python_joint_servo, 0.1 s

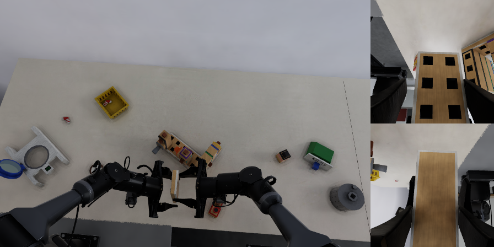R joints 25 88 -38 82 55 53, 195 -16 170, 1 86 -50, -100 1 -1, 63. L joints -32 91 -40 -70 39 -67, 189 3 126, -2 -71 -71, 100 -1 -2, 76. Camera 71 -36 966, 39 2 -92, 6 -100 0
right.servo_j([0.443, 1.541, -0.669, 1.426, 0.952, 0.932])
right.gripper.move(0.063)
left.servo_j([-0.556, 1.587, -0.701, -1.227, 0.688, -1.175])
left.gripper.move(0.076)

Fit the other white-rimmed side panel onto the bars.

right.servo_j([0.444, 1.533, -0.660, 1.437, 0.955, 0.914])
right.gripper.move(0.023)
left.servo_j([-0.531, 1.560, -0.702, -1.186, 0.710, -1.205])
